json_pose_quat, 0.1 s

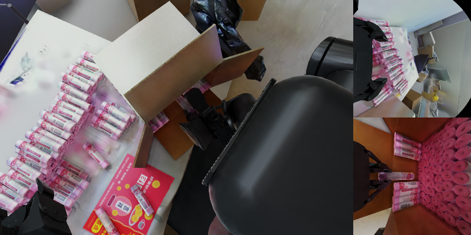R 237 -146 35, 55 -16 -82, -28 -96 0, 23. L 468 320 277, 79 -24 -57, -30 -95 -1, 105. Camera 171 50 946, 10 -16 -98, -84 -55 0
{"right": {"position": [0.237, -0.146, 0.035], "rotation": [0.043, 0.944, -0.134, 0.300], "gripper": 0.023}, "left": {"position": [0.468, 0.320, 0.277], "rotation": [0.068, 0.874, -0.136, 0.461], "gripper": 0.105}}

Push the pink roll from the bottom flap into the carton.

{"right": {"position": [0.237, -0.158, 0.029], "rotation": [0.045, 0.944, -0.136, 0.299], "gripper": 0.008}}
